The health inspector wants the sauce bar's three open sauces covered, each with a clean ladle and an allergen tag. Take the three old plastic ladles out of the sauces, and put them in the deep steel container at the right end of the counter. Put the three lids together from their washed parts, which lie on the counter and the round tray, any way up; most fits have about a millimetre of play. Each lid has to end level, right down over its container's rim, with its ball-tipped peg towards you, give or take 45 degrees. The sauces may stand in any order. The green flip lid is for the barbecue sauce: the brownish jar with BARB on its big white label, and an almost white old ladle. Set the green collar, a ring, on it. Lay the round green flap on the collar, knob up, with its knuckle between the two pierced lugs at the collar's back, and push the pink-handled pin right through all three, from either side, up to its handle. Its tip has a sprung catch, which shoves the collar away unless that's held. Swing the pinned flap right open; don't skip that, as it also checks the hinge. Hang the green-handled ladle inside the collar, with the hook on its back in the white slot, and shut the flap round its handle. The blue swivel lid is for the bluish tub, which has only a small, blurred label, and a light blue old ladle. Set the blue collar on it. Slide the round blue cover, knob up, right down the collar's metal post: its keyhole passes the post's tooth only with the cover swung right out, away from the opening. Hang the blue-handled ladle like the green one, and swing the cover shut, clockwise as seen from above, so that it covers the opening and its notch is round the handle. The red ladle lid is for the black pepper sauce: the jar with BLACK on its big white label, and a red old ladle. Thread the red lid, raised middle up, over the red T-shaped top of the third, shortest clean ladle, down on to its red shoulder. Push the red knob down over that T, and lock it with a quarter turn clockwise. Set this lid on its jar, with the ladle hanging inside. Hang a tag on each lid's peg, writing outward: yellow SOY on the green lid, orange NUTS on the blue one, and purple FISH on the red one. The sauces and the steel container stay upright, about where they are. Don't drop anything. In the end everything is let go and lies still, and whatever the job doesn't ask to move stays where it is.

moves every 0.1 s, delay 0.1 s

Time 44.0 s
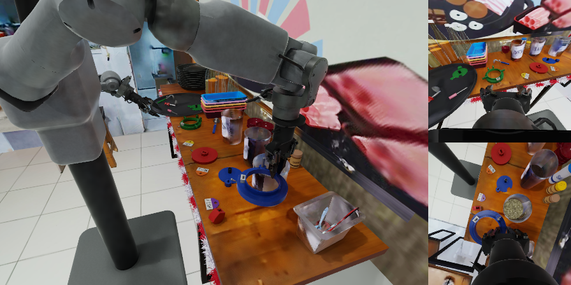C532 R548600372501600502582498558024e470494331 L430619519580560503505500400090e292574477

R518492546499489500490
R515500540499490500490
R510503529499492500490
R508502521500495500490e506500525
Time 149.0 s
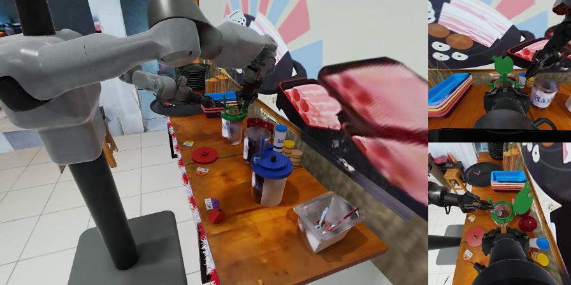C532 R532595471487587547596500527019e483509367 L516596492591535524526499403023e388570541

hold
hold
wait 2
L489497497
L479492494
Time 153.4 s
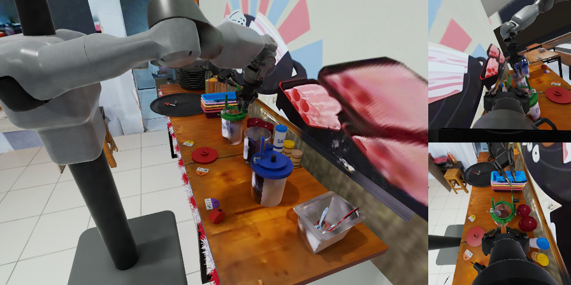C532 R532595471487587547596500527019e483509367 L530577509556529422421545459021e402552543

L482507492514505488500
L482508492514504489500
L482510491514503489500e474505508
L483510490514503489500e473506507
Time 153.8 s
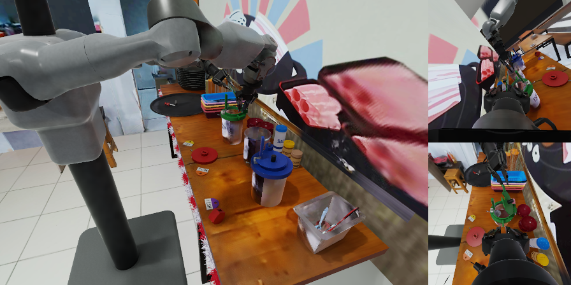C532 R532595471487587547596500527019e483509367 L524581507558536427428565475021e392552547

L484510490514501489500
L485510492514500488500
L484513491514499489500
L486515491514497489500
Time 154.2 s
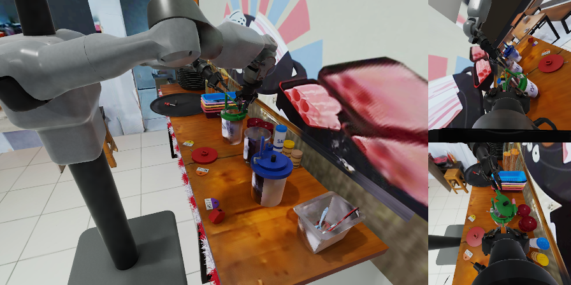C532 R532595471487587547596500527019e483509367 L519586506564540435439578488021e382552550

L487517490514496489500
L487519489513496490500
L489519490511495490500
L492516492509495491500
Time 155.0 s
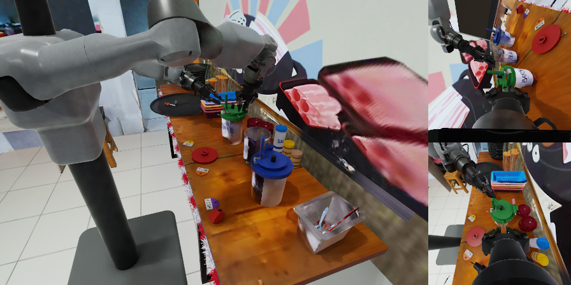C532 R532595471487587547596500527019e483509367 L514599504583538459461592508021e366553551

L498505498502497496500
L498503498
L498505498502499499500
L500503500503498497500
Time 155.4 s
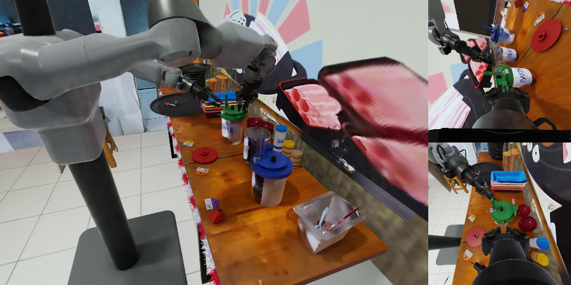C532 R532595471487587547596500527019e483509367 L514600504585536463464593509021e365554550

L499505497502498497500
L498506497501498498500
L499503497
L499501498
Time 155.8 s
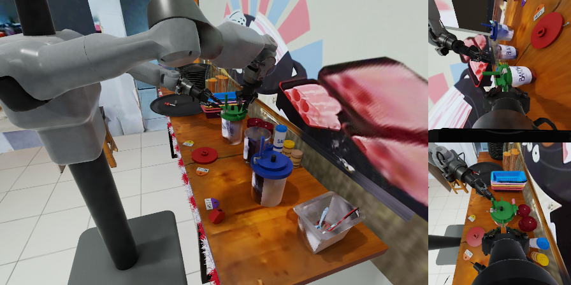C532 R532595471487587547596500527019e483509366 L513602504587535466467594511021e364555550

hold
hold
R496504486503504499500 L493497502
R491509471505508499500 L486494505
R483513450507513499505 L481492507
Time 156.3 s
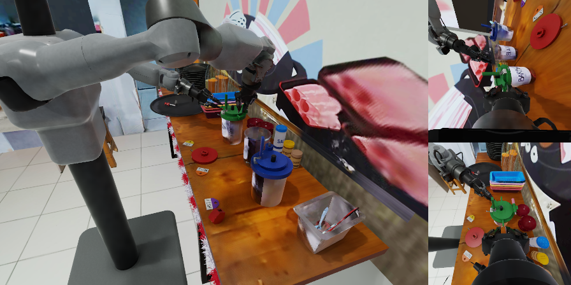C532 R531596469490586550597498523019e482510360 L512602504588534466467594511021e363554550

R481515441509515498505 L480490506
R476516436509515499506e471509410 L484492504
R477517436509517499500e463511417 L488494503
R477518436509517499505 L494496501
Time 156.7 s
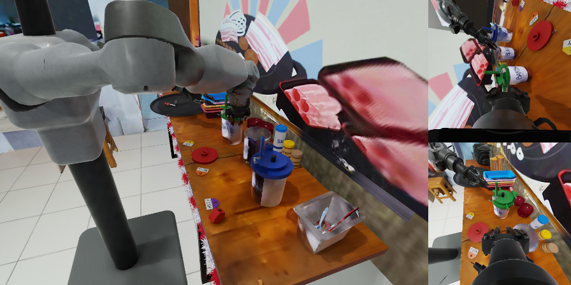C532 R523603445508579561600492498025e472514324 L504599507587535466467594511021e356548551

R476518436510516499500 L498497500
R476519436510517499505 L500498499
R476521435509517499500
R476521436509517499500
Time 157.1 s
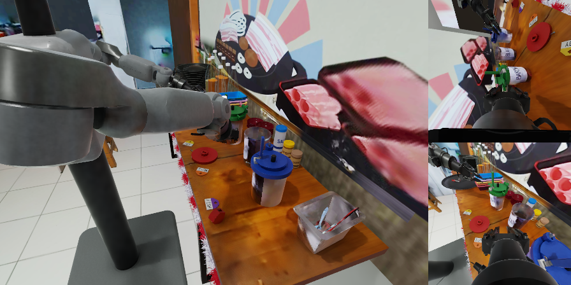C532 R517609424523570567597490478029e454522300 L504599507587535466467594511021e355547552

R477521436509517499500
R476522436509517499505
R477522436509518499505
R476523435509518500506
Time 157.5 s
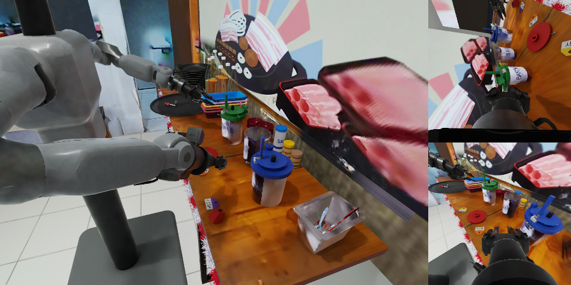C532 R509616400541560569589490456033e426530283 L504598507587534466467594511021e355547552

R476523435509518500500
R477523436508518499505
R477523439508517499500
R479522443507516500500
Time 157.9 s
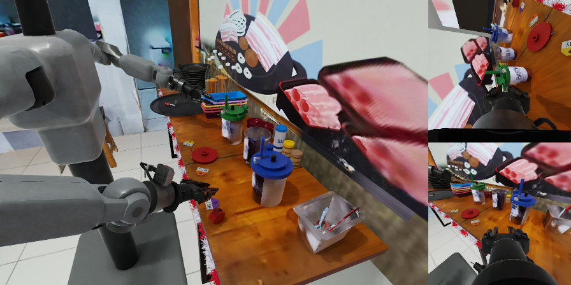C532 R501622377559548565576495435038e399533278 L504598507588534466467594511021e355547552

R481522446506515500500
R485516459505511500500e467504504
R488514469503508501500e475505504
R496504485502504499500
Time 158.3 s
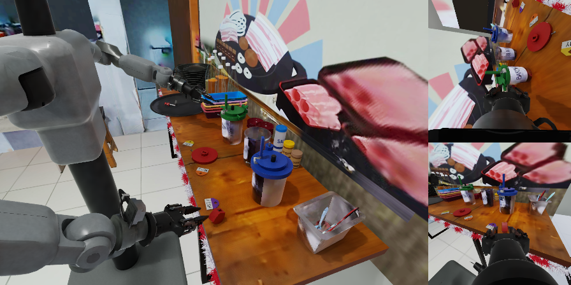C532 R494629358570543557563501422040e385533279 L504598507588534466467594511021e355547552

R499502495
hold
hold
hold
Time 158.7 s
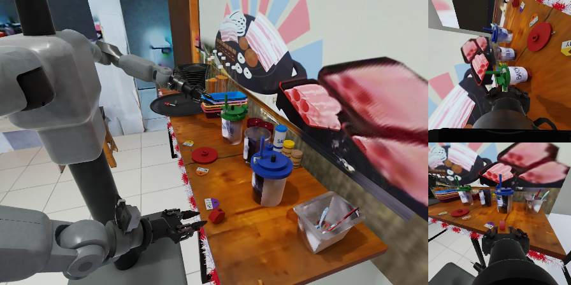C532 R494630356571542557562501422040e385534279 L504598507588534466467594511021e355547552

R508505507
R516509513500501500500
R522511520
R523513523500500500500
R520510519
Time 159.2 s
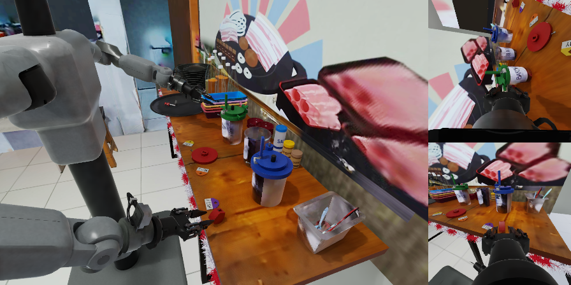C532 R501635361572542555560501420040e395537278 L504598507588534466467594511021e355547552

R516507516
R513506511
R511505510
R507502506499500500460
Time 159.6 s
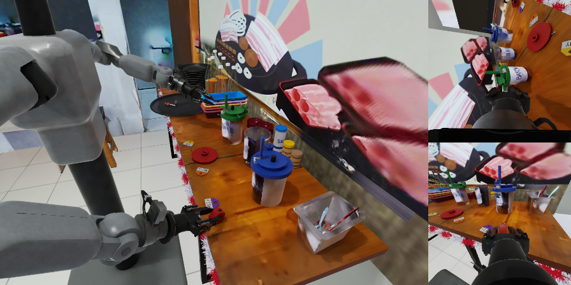C532 R506637366572542555561501420040e407538279 L504598507588534466467594511021e355547552

R503500503499500500460
R500500502500500500472
R500500501501500500475
R500500501500499500475e496502500
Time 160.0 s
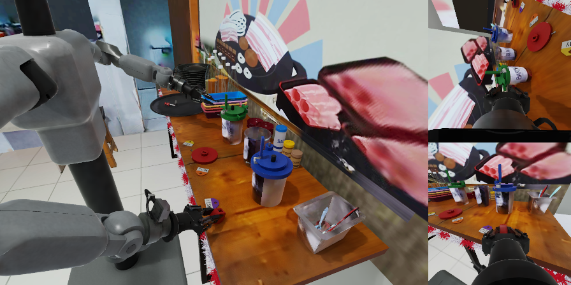C532 R507638367572542555561500420026e410538279 L504598507588534466467594511021e355547552

R500500500500500500475
hold
hold
hold
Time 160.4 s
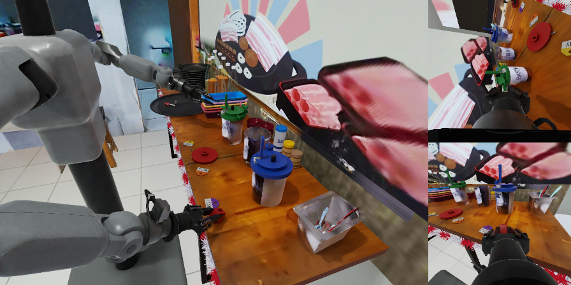C532 R507638367572542555561500420026e408539279 L504598507588534466467594511021e355547552

hold
R500488500 L494502487499503495500
R500475500 L487505474498506491500
R497463504501499501490 L475515458497510488505
R495458505502499503490 L471515449495513484505
R488456518507496508490 L467519442494514484510
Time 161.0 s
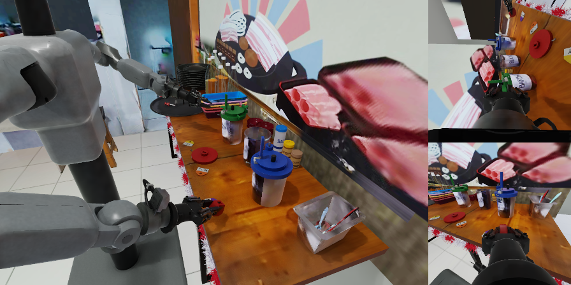C532 R506628369570544556562502422026e399538278 L498598495588517455486599510023e354550551

R481458530510493512490 L468520444495514483507
R477458540511491515490 L469519446495514483510
R475457546512489518490 L471519450495513484507e508542484
R476459551513488518490 L475517457496510486509e507539483
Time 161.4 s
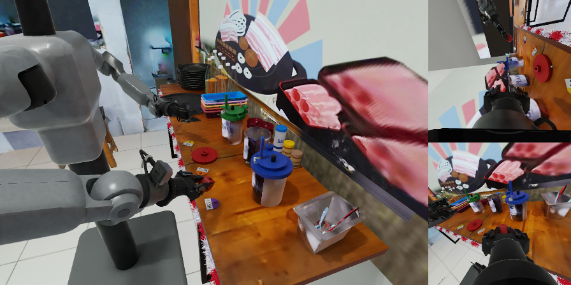C532 R497613382553549570567527431026e391537278 L485603471577490437515599502033e357561547

R480462554514487518490 L480514464497508488506
R484470558514486519490 L485511473498507491506
R490478558513486519490 L488510479498506494500
R495490560513486519490 L495507490499503497500
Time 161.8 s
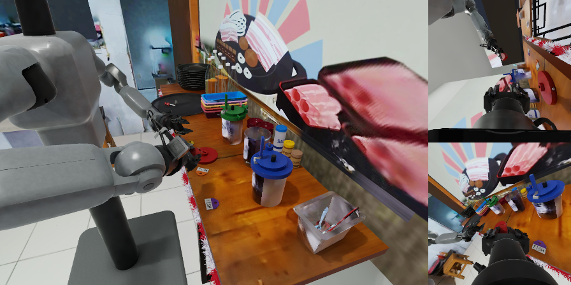C532 R488599406522542588563563454026e411534281 L476607456565473429532595494042e361574542

R499498562513486520490 L499504497
R503509562511485520490 L500502500
R505516563511484520490
R504519557509486518490
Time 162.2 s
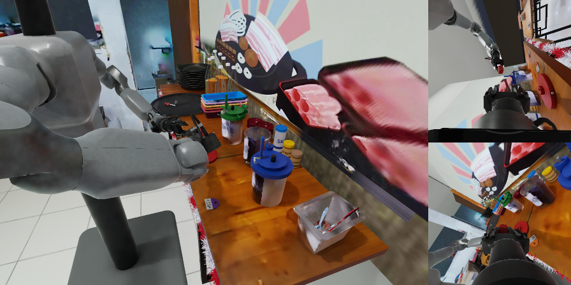C532 R489596427498527596549584478026e443527291 L476608455564473428532594493042e362575541

R502519550507488515490
R500513537505492511490
R501510528504494508490
R499504514502497504490
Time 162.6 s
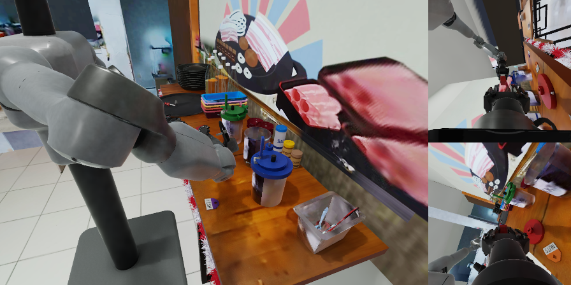C532 R491601444481514597534594493026e467528312 L476608455564473428532594493042e362575541

R500503506
R500499502
R500499502
hold
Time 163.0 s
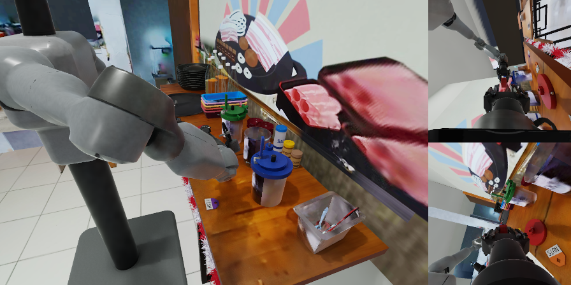C532 R491602447479513597532595494026e470530316 L476608455564473428532594493042e362576540

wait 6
L506497492
L512495484
L515490477
L517489475
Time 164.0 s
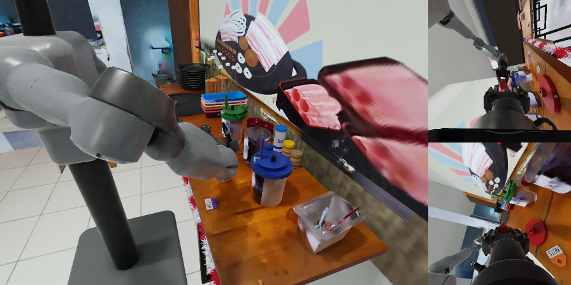C532 R491602447479513597532595494026e470530316 L480608449564474428532595494042e365578539

L516489479
L514491485
L511493490
L510494491
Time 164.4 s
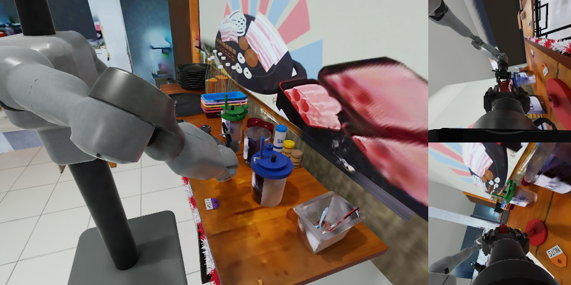C532 R491602447479513597532595494026e470530316 L485605442564474428532595494042e368581537

L506496495500500500460
L502497499500500500460
L501499501500500500470
L501500502500500500475
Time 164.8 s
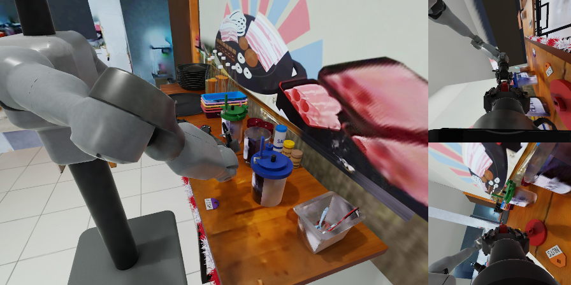C532 R491602447479513597532595494026e470530316 L487604440564473428532594494026e370582536

L500500502500500500475
L500500502500500500475
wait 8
R500500500500500500516
R500500500500500500516
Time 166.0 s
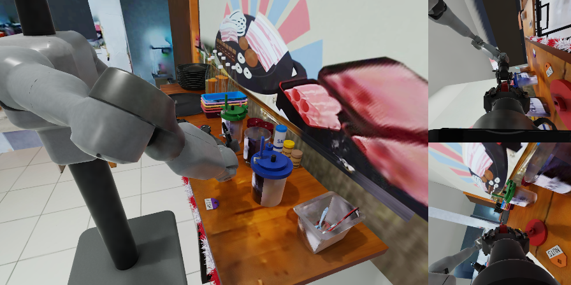C532 R491602447479513597532595494027e470530316 L486603440563473427532594493026e370582536

R500500500500500500514
R501501499500500500505 L500499497
L499498497
R501501499 L499499498
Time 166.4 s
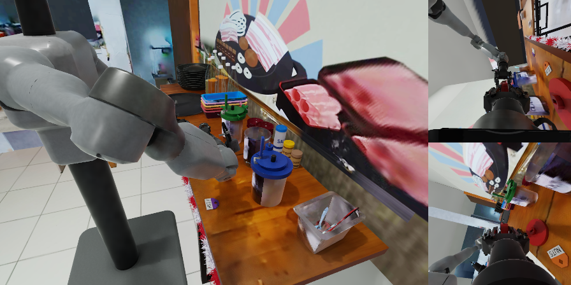C532 R491602447479512597532595495041e470530315 L487604441564473428532594494026e370582536

R501502499
R503500489
R505499478
R511498463
R514496454
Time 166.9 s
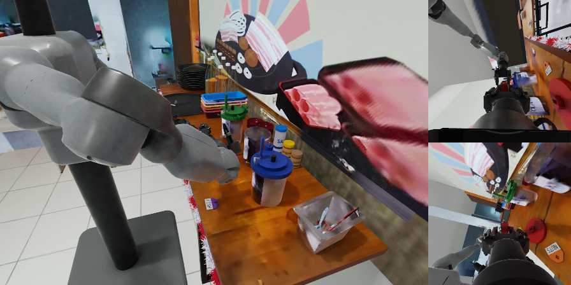C532 R491600440477512597531595496041e467529312 L487604441564473428532594494026e370582536

R517495447
R518494443
R516496449 L504503494495499508490
R515497457 L509506489491499516490
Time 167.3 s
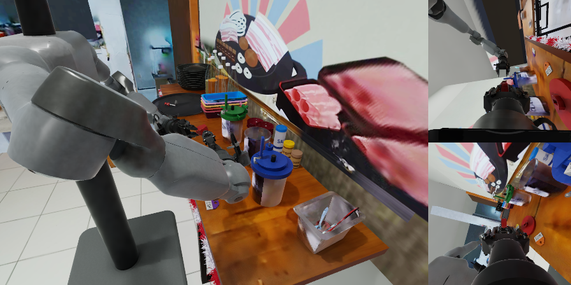C532 R496598420478512597532595495041e460527304 L488605441566475429528596492026e370583535

R510498470 L511507483488499520490
R508500478e496493497 L514507483487499522490
R504501489e501492501 L513507482486499523490
R503502496 L514506483487499523490
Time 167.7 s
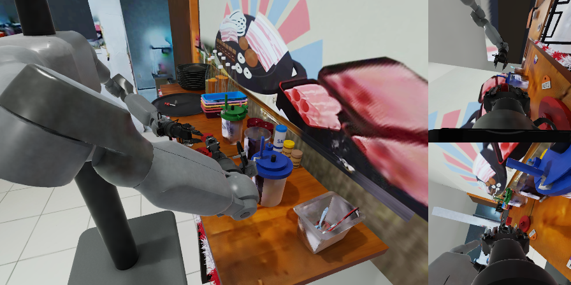C532 R498597411479512597532595495041e457526301 L493609435573484434500597476026e371586533

L514507482486499524490
L515506483486498523490e503515486
L515506483487498523490e504516484
L515506484486498523490
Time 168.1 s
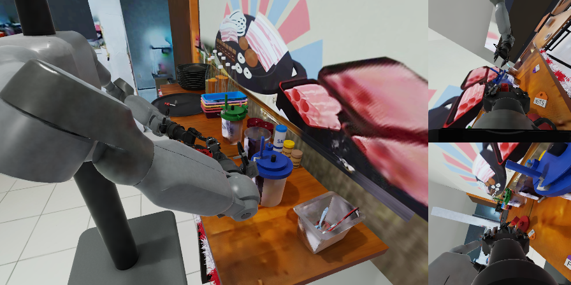C532 R499597411479513597532595495041e458525302 L499614427578501438463581455026e374591528

Re504494504 L515505484486498523490
Re504493504 L516506484487499523490
L516505484487499522490
L518507486487498523490e515515478
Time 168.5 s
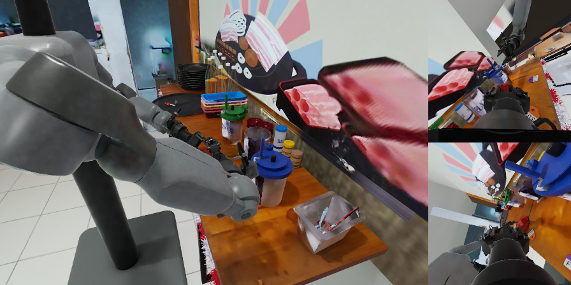C532 R499597411479513597532595494041e459523302 L505618419576516438440552440026e379596521

L517509485487498523490e515515475
L518508486486497523490
L517511488488497522490
L517510490489498520490
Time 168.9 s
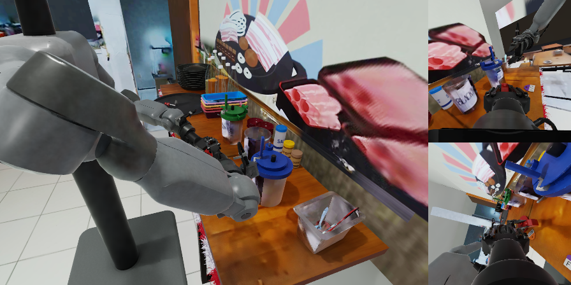C532 R499597411479513597532595494041e459523303 L510623412570530435429516431026e386601512

Re504494504 L512519494493499513490
Re504493505 L509527499496499508490
L503529501498499505490
L502523501
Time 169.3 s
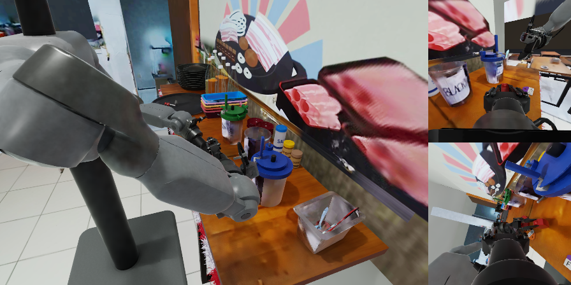C532 R499597411479513597532595495041e460522304 L514630410566534433429501430026e390603507

L500513501
L500506501
hold
hold
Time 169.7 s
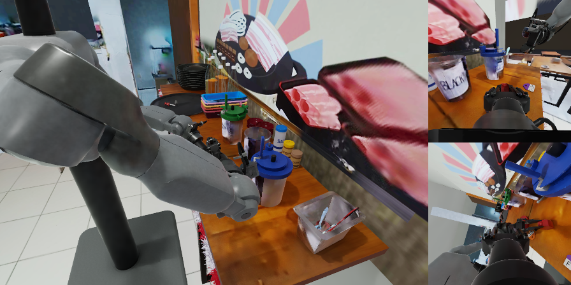C532 R499597411479513597532595494041e460522304 L514634410566534433429500429026e389603506

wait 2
L500502500
L500504500
L500505500
L500506500
L500507500
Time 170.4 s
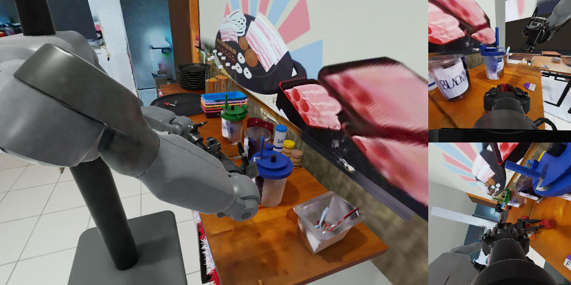C532 R499597411479513597532595494041e460522304 L514635410566534433429500430026e389603506

L499508500
L500500500500500500490
hold
hold
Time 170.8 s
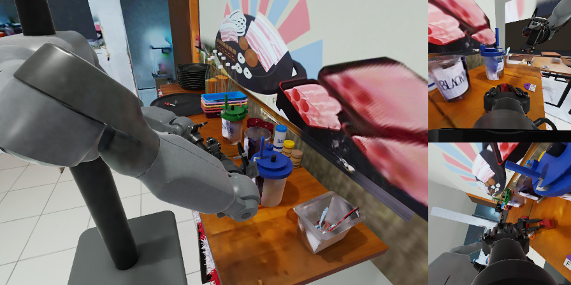C532 R499597411479513597532595494041e460522304 L514635410566533433429500430026e390604505

hold
L500501500500500500514
L500501500500500500514
L500501500500500500512
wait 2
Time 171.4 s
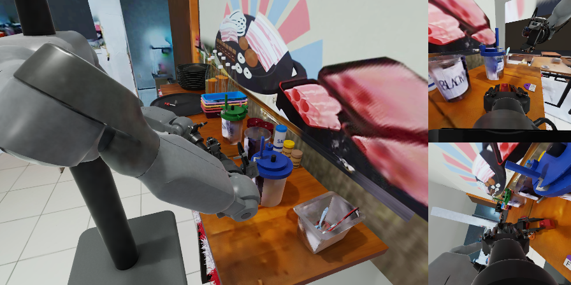C532 R499597411479513597532595494041e460521304 L514635410566533433429500430038e389603506

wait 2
R499506507498496492500 L492496508
R498512514495492485500 L484492516
R496516521494489480500 L478486527
R496516524493487477500 L475482531499499500500
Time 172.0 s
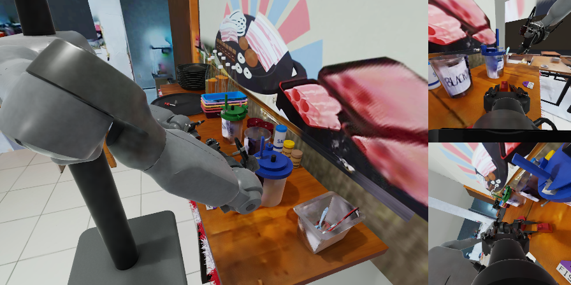C532 R498601414475521595546589493041e462520307 L510634415566534433429500430038e385602510

R496517526493486476500 L477479544500497500500
R496516527494486476500 L478476552500495500500
R494517526493486477505 L479476558500494500500e458483526
R494517526493486477505 L478479558501494501500e457482523
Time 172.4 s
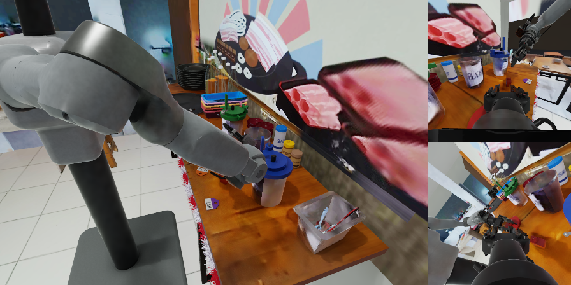C532 R497610424468543584577563497042e468516315 L499626437570534437433499425038e369595523

R494515527493486476500 L479486560500494501500
R493516526493486476500e509490517 L479490561500494500500
R493516526494486476500e508490518 L479501561501493501500
R494516527494487477500 L479506558501494501500
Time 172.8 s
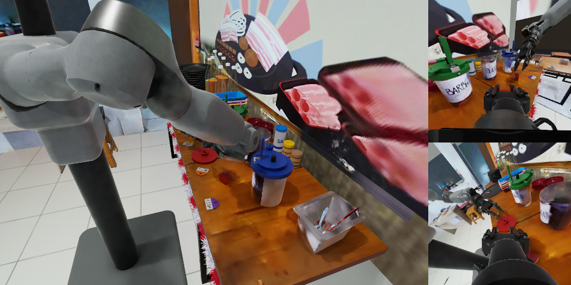C532 R497618433472562573594532508045e472511323 L490623461575536444440499420038e353585532

R492515525494487478500 L482509549501495501500e471479509
R492514523494487480500 L486509543501495501500e477485505
R493513517495490484500 L490506530500497501500
R493510514496492487500 L494505523500498501500
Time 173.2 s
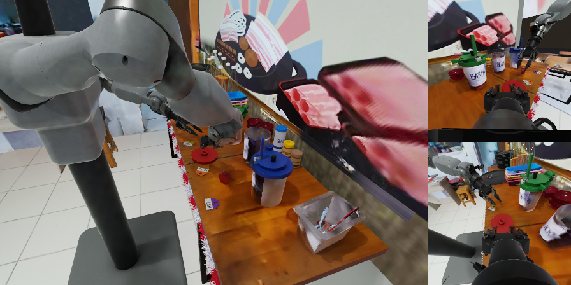C532 R496624441481574565598507521045e475507330 L484626477577537448445499417038e344578535

R495506507498495494500 L498501512
R496502503 L499500505
L500498501
L501498501
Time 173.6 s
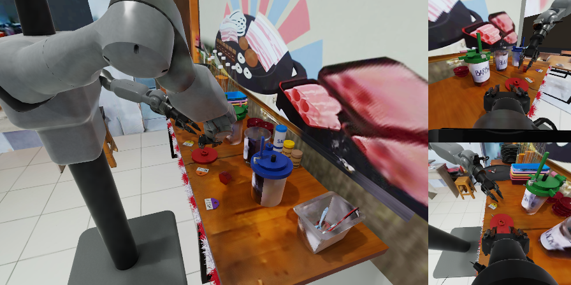C532 R494625444483577562597500526045e477506335 L483627481577538449446498416038e342575536

L501498501
L501498501
L501498501
L501498501
L501498501
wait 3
R498508508
R495517516
